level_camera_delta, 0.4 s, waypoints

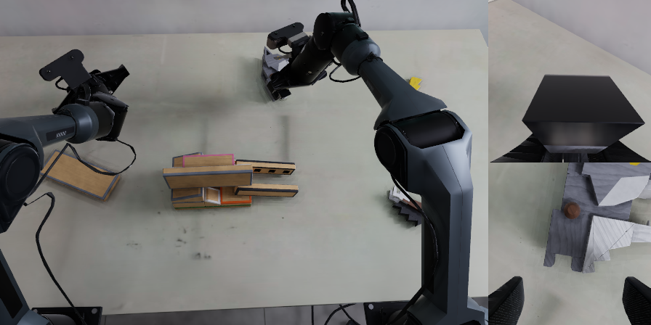R 120 649 511, -22 96 20, 84 8 54, 72. L -324 612 487, -48 49 73, 79 -12 60, 24. Camera 717, 2 90 44, 100 -2 0

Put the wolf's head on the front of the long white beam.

R500500500500500500502 L560406529532518448476
